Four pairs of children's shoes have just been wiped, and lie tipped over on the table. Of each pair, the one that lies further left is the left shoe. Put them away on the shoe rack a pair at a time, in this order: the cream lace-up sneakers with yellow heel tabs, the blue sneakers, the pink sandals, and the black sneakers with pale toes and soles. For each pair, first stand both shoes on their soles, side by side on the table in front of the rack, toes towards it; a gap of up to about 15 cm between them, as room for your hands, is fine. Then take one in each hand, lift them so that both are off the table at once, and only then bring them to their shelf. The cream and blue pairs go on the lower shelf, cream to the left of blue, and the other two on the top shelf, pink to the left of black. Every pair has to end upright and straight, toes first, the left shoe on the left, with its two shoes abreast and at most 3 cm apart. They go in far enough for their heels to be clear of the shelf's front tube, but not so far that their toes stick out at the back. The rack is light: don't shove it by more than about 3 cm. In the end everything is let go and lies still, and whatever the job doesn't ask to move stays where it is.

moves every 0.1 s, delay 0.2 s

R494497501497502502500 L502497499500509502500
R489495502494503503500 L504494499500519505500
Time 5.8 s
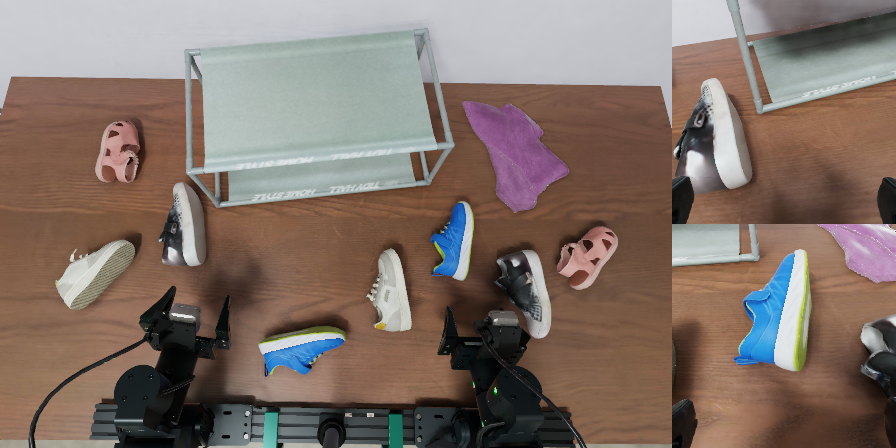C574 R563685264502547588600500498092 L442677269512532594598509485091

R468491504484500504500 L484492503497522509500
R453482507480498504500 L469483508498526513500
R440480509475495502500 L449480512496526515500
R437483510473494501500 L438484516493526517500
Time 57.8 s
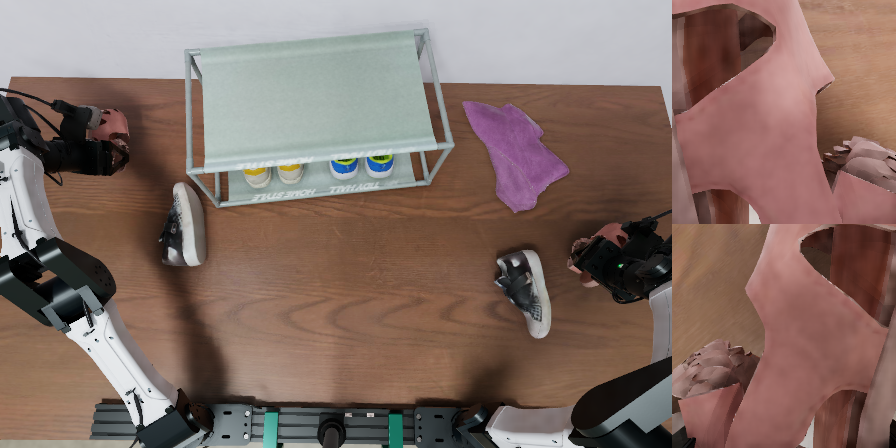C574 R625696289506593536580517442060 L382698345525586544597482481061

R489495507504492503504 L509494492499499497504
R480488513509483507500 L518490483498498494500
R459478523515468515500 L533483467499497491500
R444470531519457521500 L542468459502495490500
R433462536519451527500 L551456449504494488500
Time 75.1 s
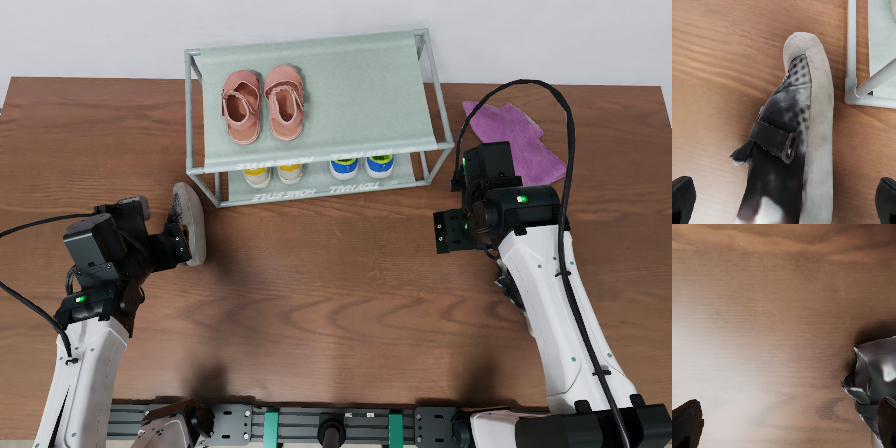C574 R562676295513599510599487505086 L419684298496578563598490519089

R563509485480500496505
R553506488484500496505
R532501494490499497500
R518499498495500499500
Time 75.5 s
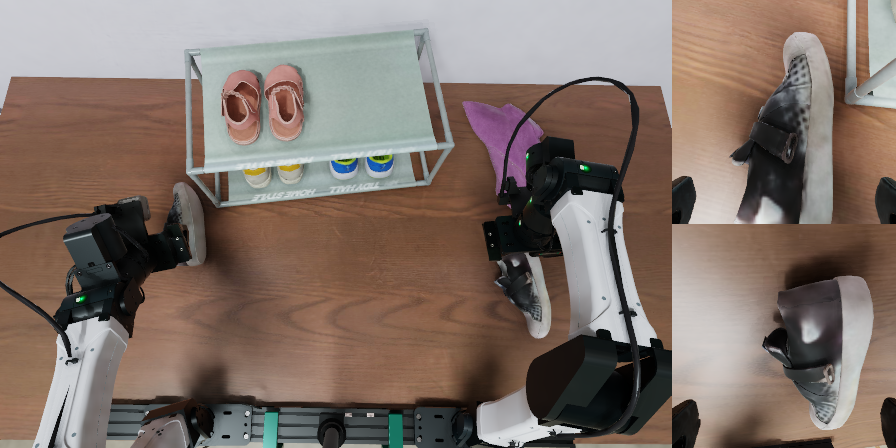C574 R585682288514597481599486505089 L419684298496578563598490519089

R508498500
R506497501
R505497501
R505497501
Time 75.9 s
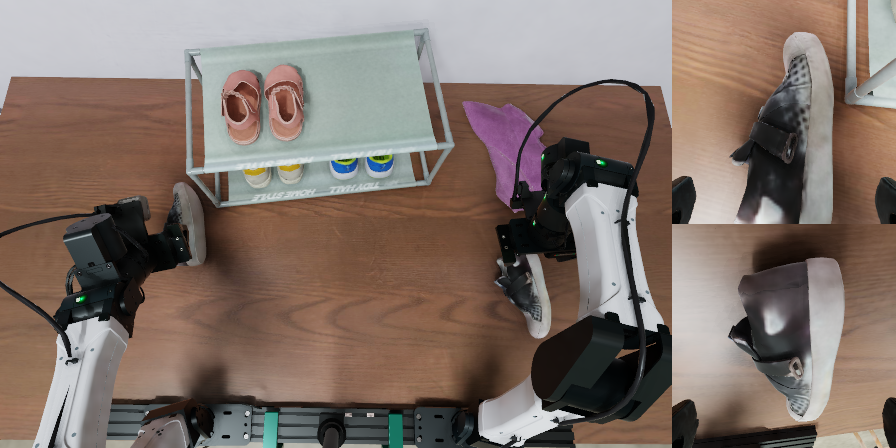C574 R590683287515596476599486505090 L419684298496578563598490519089

R504497501
R504497501
R503498501
R502499500
R502499500
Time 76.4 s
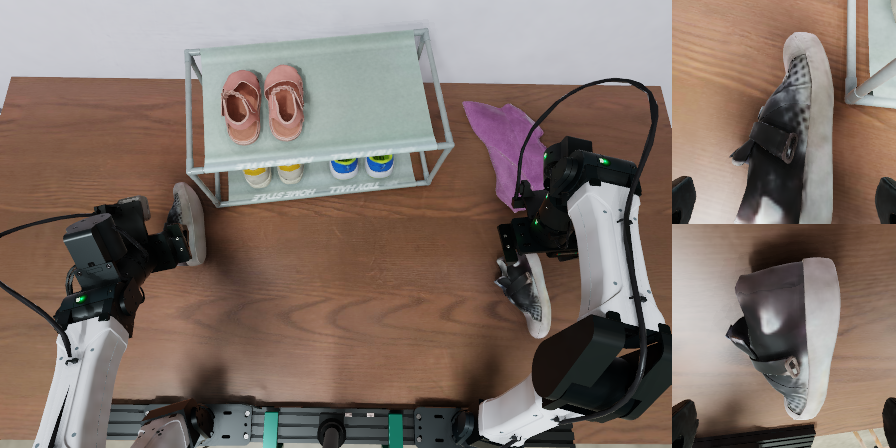C574 R591683287515596475599486505090 L419684298496578563598490519089

hold
hold
hold
hold
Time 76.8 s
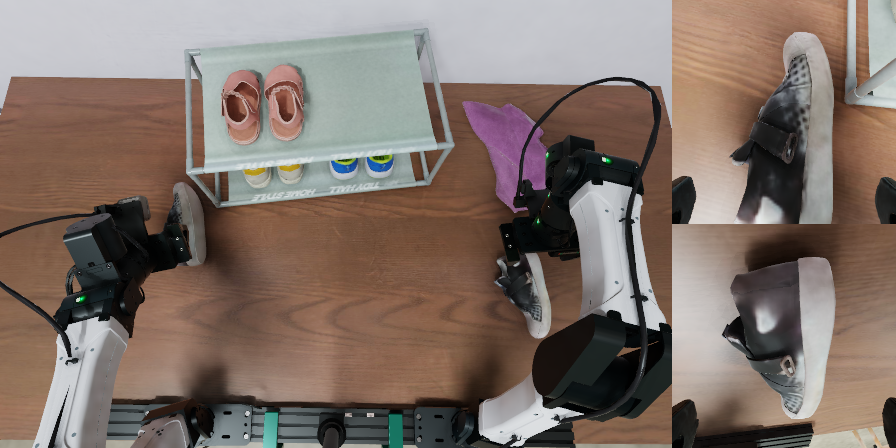C574 R592682287515596475599485505090 L419684298496578563598490519089

R500505501498500499500 L503503494501500500500
R500510502496501498500 L507506488502500500500
R501522502490502498500 L510517486
R500530503486502498500 L511522488505499501500
R503539495484504498500 L508534497502499500500
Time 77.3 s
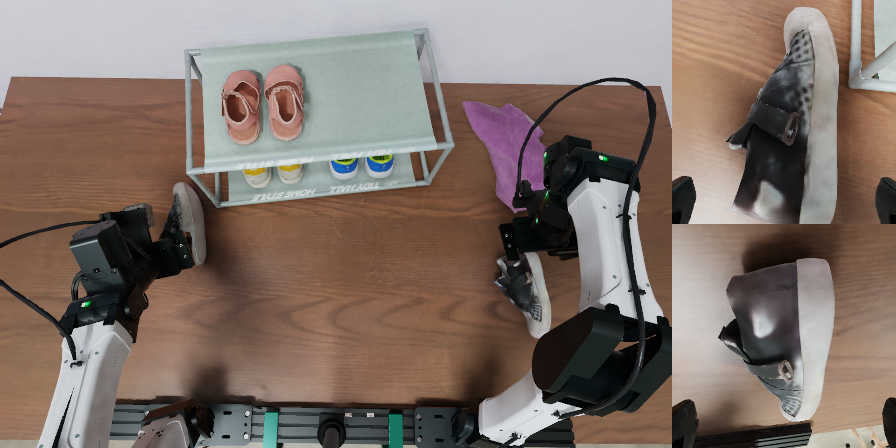C574 R592684287516595472599485506090 L420688295496579562598490519089

R505543487485504499500 L507540506499499499500
R505537483491503499500 L503531521500499499500
R504534481495502499500 L501523528501499499500
R503526481498502499500 L501513527
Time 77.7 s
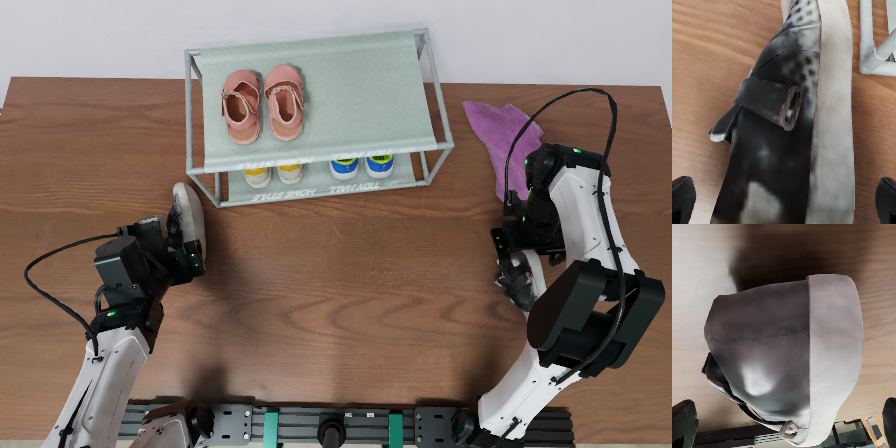C574 R594697286515589456599486506090 L421699295495577564598490518089

R502520483 L501507525503500499500
R500512487 L501496523505500500500
R500507490500501500500 L501490521506500500500
R499504493500501500474 L501487518505500500473
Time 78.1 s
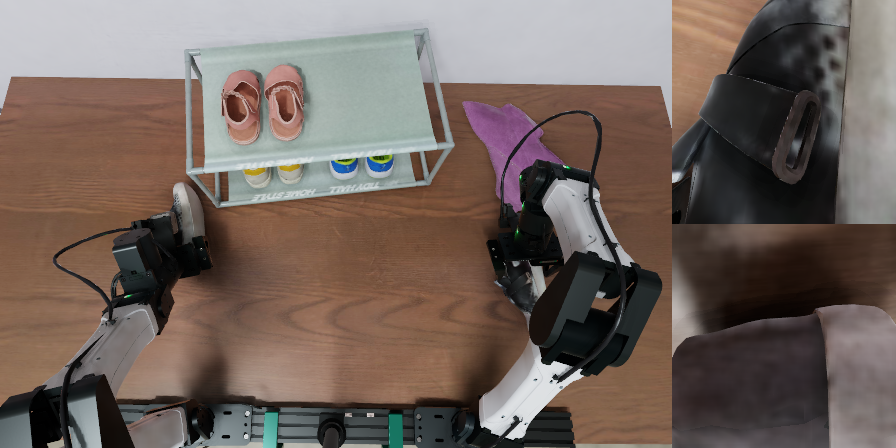C574 R595706283515588455599485505090 L421709299496578562598490519089

R499502493500501500474 L501487516505500500473
R499502496500500500476 L499491510504499500477
R499504499500500500485 L496496504502497499484
R499504499500500500486 L497496505502498499485
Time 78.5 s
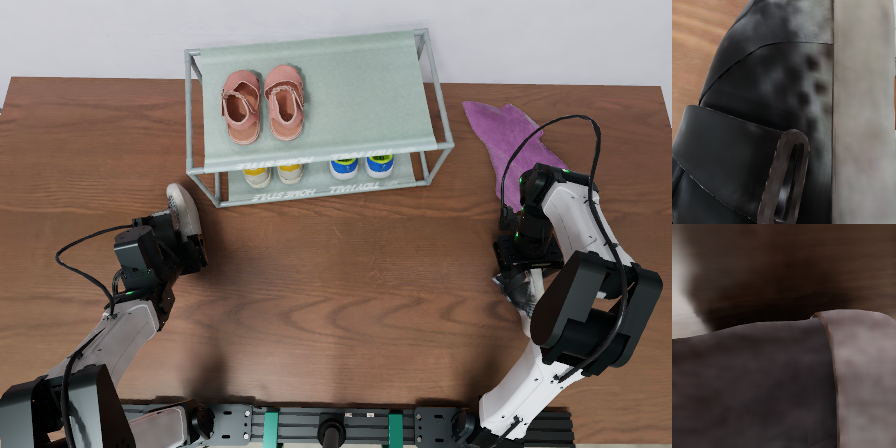C574 R596707282515588455599485504067 L421709300496578563598490519068

R499504499500500500486 L499495506502498499485
R499499502501500500490 L499488507503498499490
R500495504502500499490 L499481508505499500490
R500485502 L499471508504499500490
R499474501501500500490 L499462508504499500490
R499468500 L498457512506499500490
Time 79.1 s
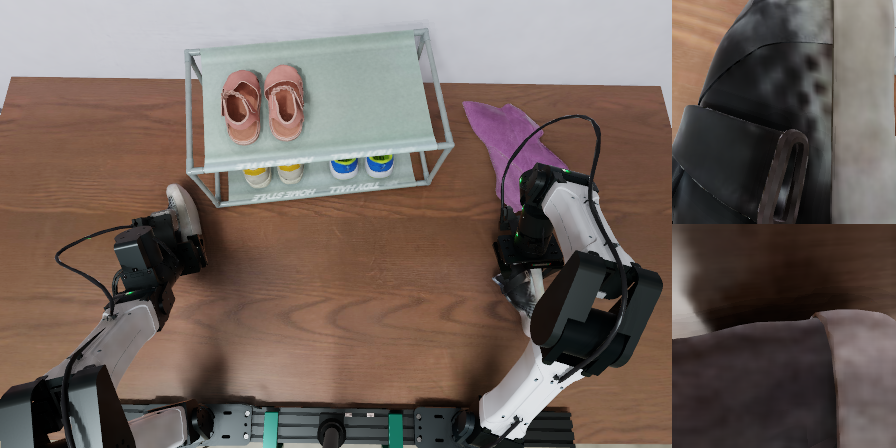C574 R596707282515588455599485504067 L421709299496579561598490519068

R500467502502500499490 L496454517508499501490
R500474503504500499490 L496460518509499501490
R501480504505500499490 L496468518509499501490
R500484504505500498490 L496473516508499501490
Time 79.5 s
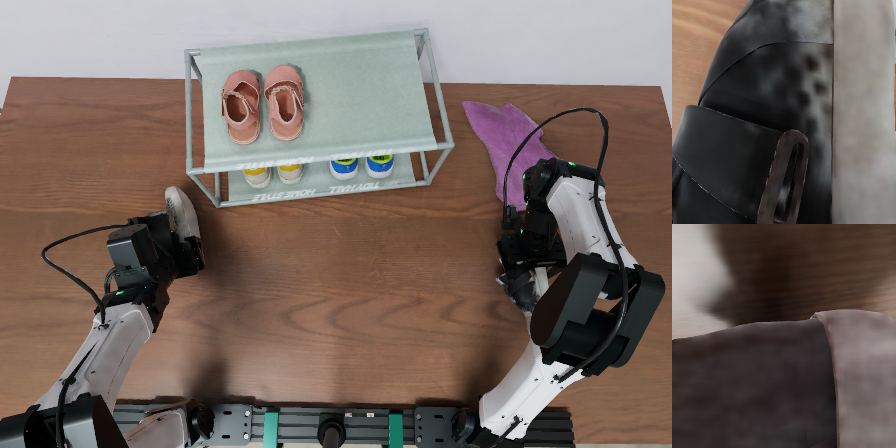C574 R595701281514586451599486505067 L422704297497581558598490519068

R500485503505500499490 L497475515507499501490
R500485502504501499490 L497475516507499501490
R500485502504500499490 L496474516508499501490
R500488503504500499490 L497478513507499500490
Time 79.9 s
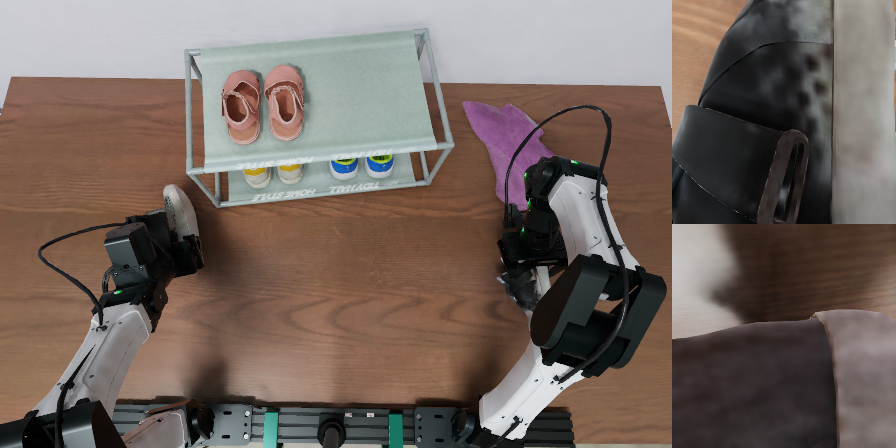C574 R595700281514586452599486505067 L421703298496581559598490519068

R500493502503500499490 L499487507504499500490
R500498500 L500495503
hold
hold
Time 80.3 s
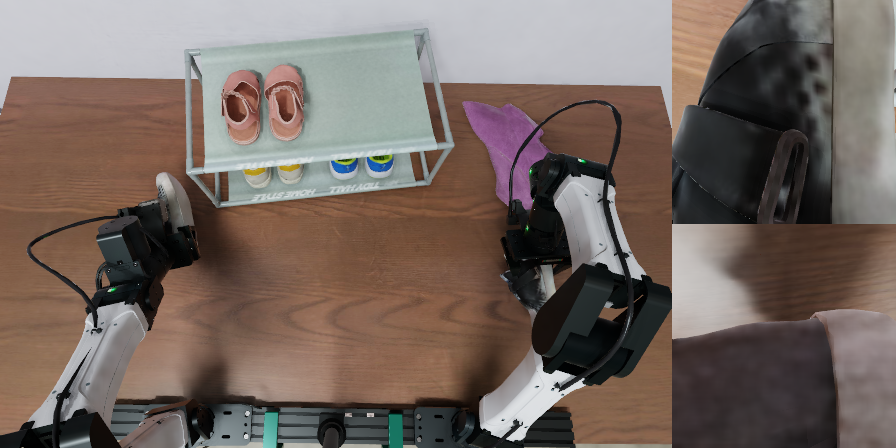C574 R596697282515588455599485505067 L421697301495577563598490520068

hold
R490502496497490505504 L500499501501500500504
R482504493494479509500
R470504490491462515500
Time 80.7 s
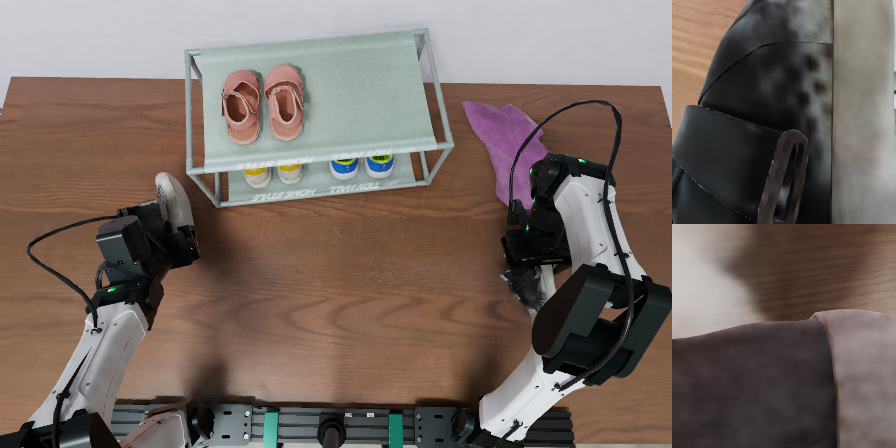C574 R596697282515588455599485505067 L421697302495577563597489520068

R461504490489449519500
R455502489485439521500
R454502488481434521500
R455502488477432517500
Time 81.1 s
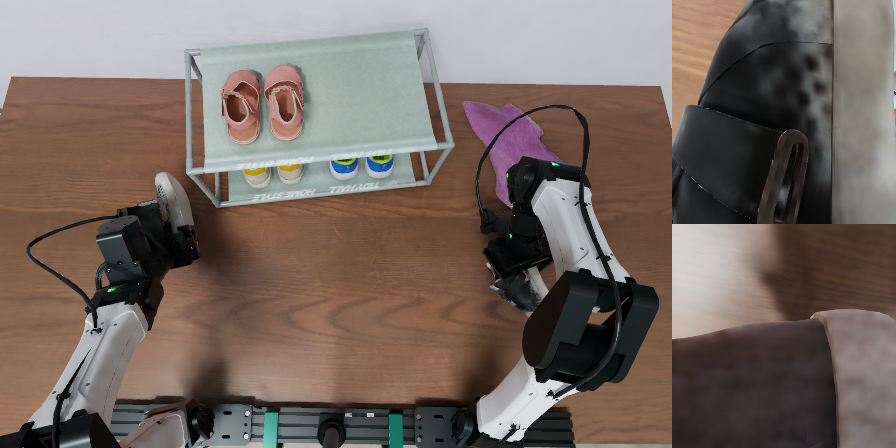C574 R587697280520587455591499540067 L421697302495577564597489520068

R457502488475431513500
R459504488471431507500
R461505489468431503500
R460504499468431496500
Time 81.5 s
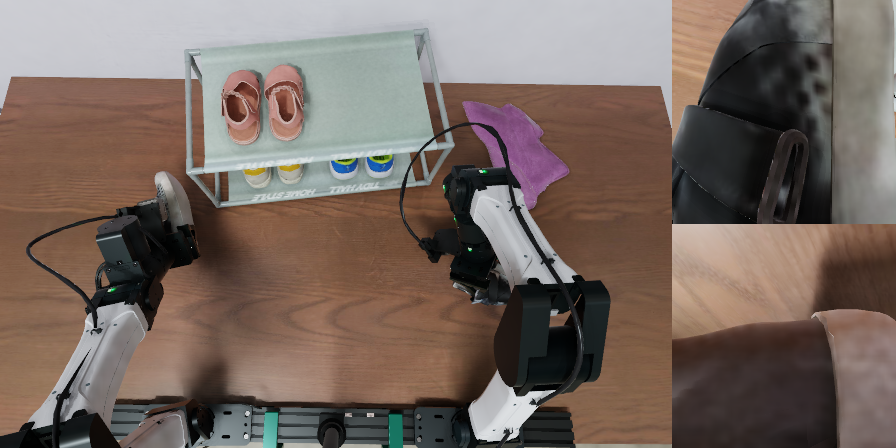C574 R570696278537584459543524587067 L420696302495577564597489520068

R460505507469432492500
R459506513471432486500
R458504518474431483500
R459503515475431477500
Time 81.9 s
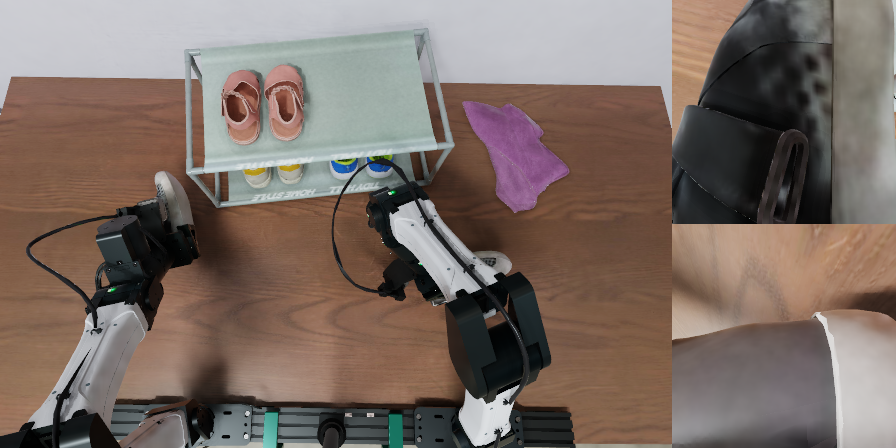C574 R553696278563573474478549584067 L420696302495577564597489520068

R461505513476432472500
R465509512482441473500
R471514509486449474500
R484520505490465480500
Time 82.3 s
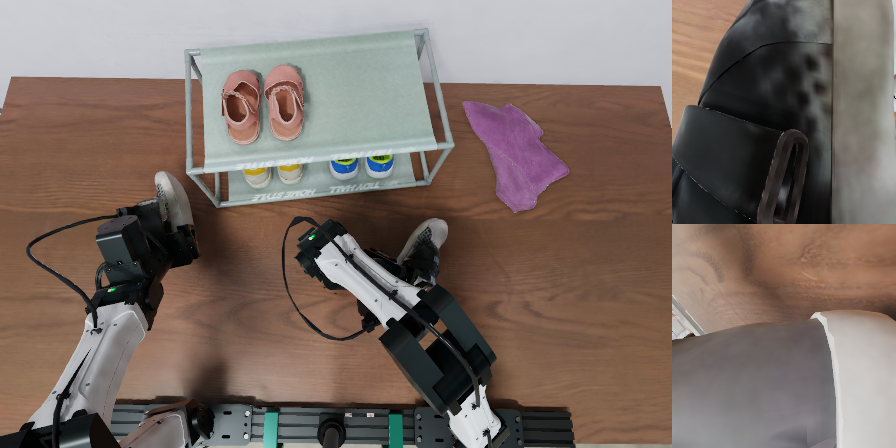C574 R537696281580559514441569543067 L420696302495577564597489520068

R493525502493478484500 L501502499
R502525499495488488500
R505524497496493491500
R505519496497495492500 L500502499
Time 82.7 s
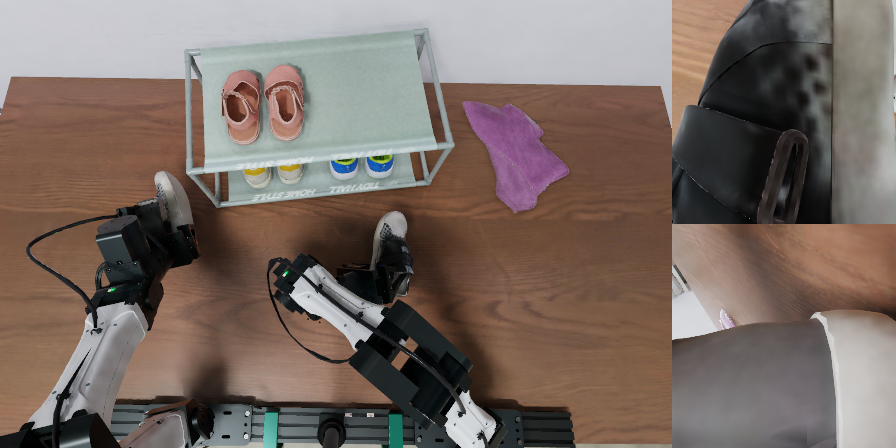C574 R529701283577551538439577519067 L420696302495576564597489520068

R505514496497496492500 L500502499
R504514496497497493514 L501502499
R503514496497497494512 L501501499
R496512495499498496507
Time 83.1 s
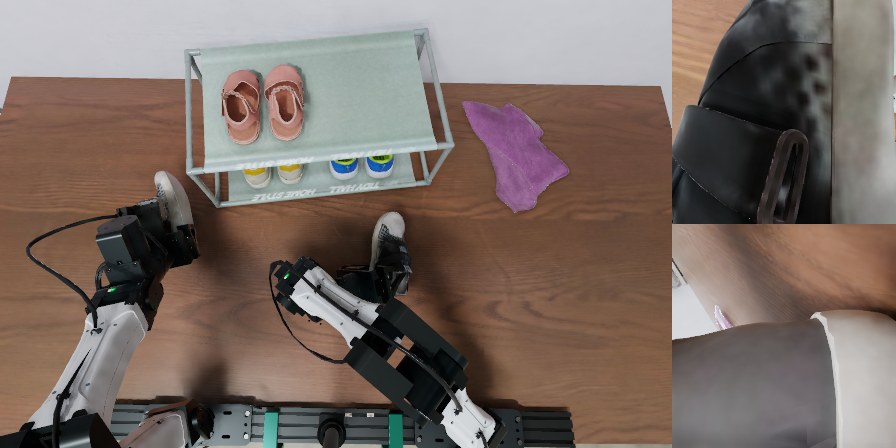C574 R529703284577550539440578518069 L420696302495576564597489520068

R489508494500499498500
R481504488500500499505
R475501483499502500505
R474501476496509505507
